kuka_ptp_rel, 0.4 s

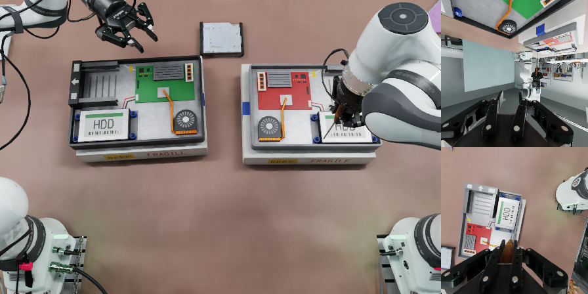R joints 42 -28 1 -150 -1 121 123, 280 -269 264, 0 -3 -100, -98 -21 1, 24. L joints 31 51 -54 -93 -36 83 -61, 455 204 327, -71 -70 -4, 71 -71 -1, 40. Camera -95 19 1042, 35 0 -94, 0 -100 0

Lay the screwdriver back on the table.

R: PTP_REL {A1 -0.13, A2 0.13, A3 -0.08, A4 0.11, A5 0.35, A6 -0.10, A7 -0.49}
R: GRIP(0.0)
L: GRIP(39.5)
